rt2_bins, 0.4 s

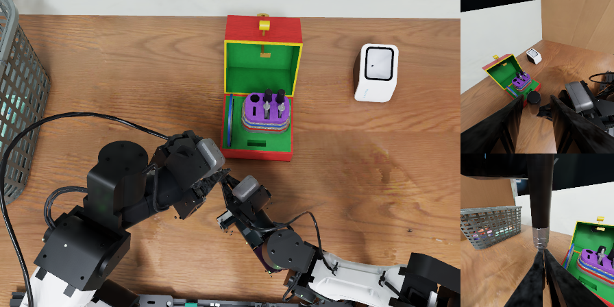R 236 51 217, 82 58 6, 58 -82 0, 5. L 230 53 310, 53 -73 -43, -83 -56 -8, 39. Camera 27 26 893, 35 1 -94, 0 -100 -1

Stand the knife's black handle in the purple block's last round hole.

0 127 128 129 129 128 128 255 127 127 127 128 128 128 144
